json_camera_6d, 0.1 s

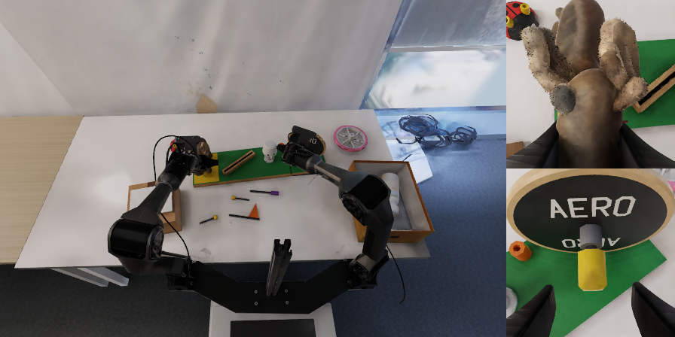R 185 -59 1014, 28 -6 96, 90 35 -24, 59. L -200 -20 959, 0 -2 100, 100 -2 0, 35. Camera 966, -1 -55 -84
{"right": {"position": [0.185, -0.059, 1.014], "rotation": [0.321, -0.934, -0.157, 0.904, 0.352, -0.243], "gripper": 0.059}, "left": {"position": [-0.200, -0.020, 0.959], "rotation": [-0.023, -1.000, -0.022, 1.000, -0.023, -0.004], "gripper": 0.035}}

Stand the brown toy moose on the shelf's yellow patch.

{"right": {"position": [0.185, -0.059, 1.014], "rotation": [0.321, -0.934, -0.157, 0.904, 0.352, -0.243], "gripper": 0.059}, "left": {"position": [-0.201, -0.019, 0.964], "rotation": [0.002, -1.000, -0.023, 1.000, 0.002, -0.026], "gripper": 0.000}}
